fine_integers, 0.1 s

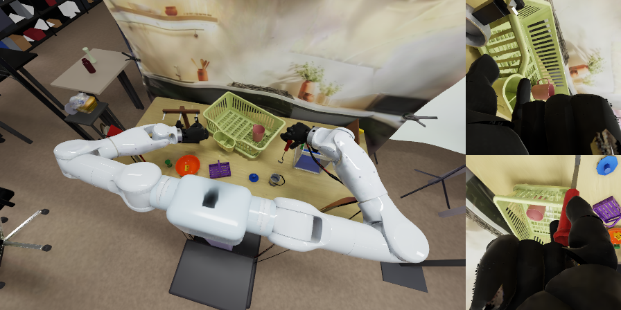R 392 -223 337, -19 33 -93, -87 -50 0, 15, tips 19 -127 204, 13 -160 187, -4 -126 111, 10 -126 101, 20 -115 89. L 454 236 235, 68 14 -72, 24 -97 4, 37, tips 5 133 199, 13 175 191, -1 135 104, 16 126 89, 28 121 85. Camera -138 -92 1042, 50 12 -86, 24 -97 0
39246,-22300,33741,-25154,14585,4984,1519,1922,-12676,20448,1252,-15962,18730,-439,-12568,11066,977,-12622,10127,1987,-11545,8909,45433,23632,23544,-28392,-3654,-11475,3653,498,13295,19904,1325,17517,19079,-127,13464,10412,1591,12613,8863,2845,12143,8491

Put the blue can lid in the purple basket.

39241,-22299,33736,-25157,14578,4986,0,1879,-12761,20443,1242,-15989,18747,-445,-12571,11061,977,-12622,10126,1987,-11545,8909,43684,20339,22255,-28811,-4219,-10562,4021,517,13308,19896,1336,17497,19070,-128,13464,10412,1590,12613,8862,2845,12144,8490
